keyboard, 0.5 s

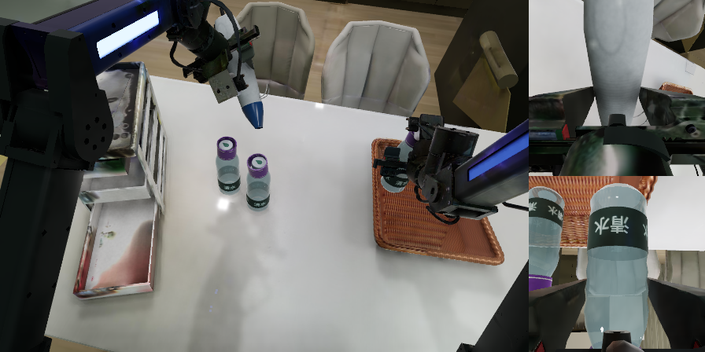R 321 529 449, 10 59 80, -99 0 13, 55. L -39 415 587, 48 78 41, 85 -52 0, 54. Camera 693, 2 80 60, 100 -3 0

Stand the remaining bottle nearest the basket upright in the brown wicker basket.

R> d41 f66 w20 e15 l1 x13 L> x40
